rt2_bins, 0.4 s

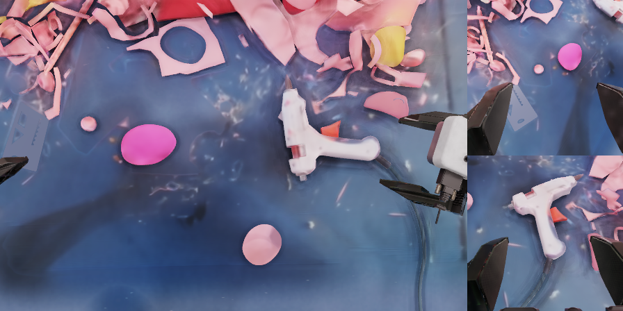R 248 -207 96, 24 72 -65, 95 -33 -2, 66. L 249 216 140, 38 -66 -65, -70 -66 26, 71. Camera 174 -8 714, 11 -2 -99, 2 -100 3

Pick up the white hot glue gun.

0 131 131 117 126 129 146 67 129 121 125 125 132 116 38
